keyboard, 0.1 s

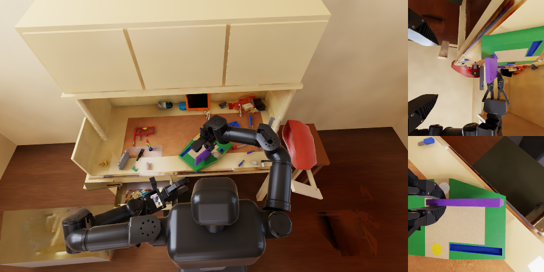R 17 1149 673, 3 100 4, -74 0 67, 12. L -95 1140 448, 85 14 51, 11 -99 8, 86. Camera 1249, -1 83 55, 100 1 0

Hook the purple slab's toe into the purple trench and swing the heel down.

R> f1 i1 e1 x12
